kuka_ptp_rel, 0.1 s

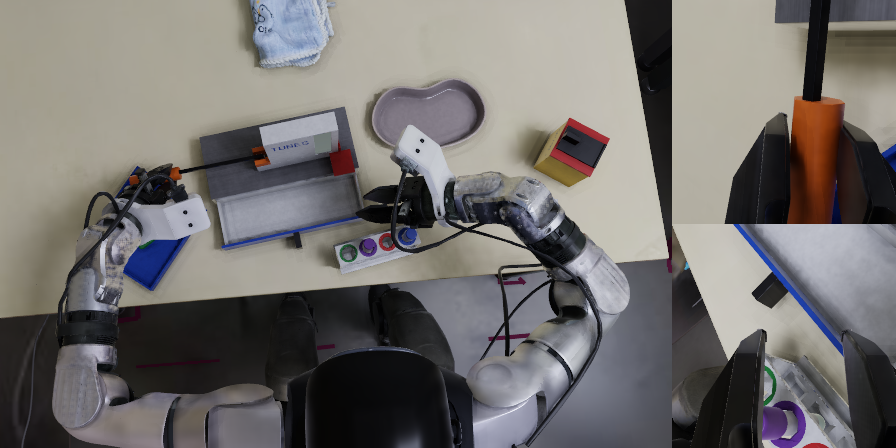R joints -52 -56 33 -10 89 60 20, 256 -24 119, 11 84 -53, 76 -41 -50, 28. L joints -15 78 -17 8 -2 -11 -33, 331 260 74, 69 -29 -66, -71 -10 -70, 18. Camera 114 31 921, 15 -1 -99, -7 -100 0

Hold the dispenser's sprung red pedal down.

R: PTP_REL {A1 1.00, A2 2.44, A3 -1.66, A4 2.77, A5 1.23, A6 0.64, A7 -1.27}
R: GRIP(28.2)
L: GRIP(0.0)
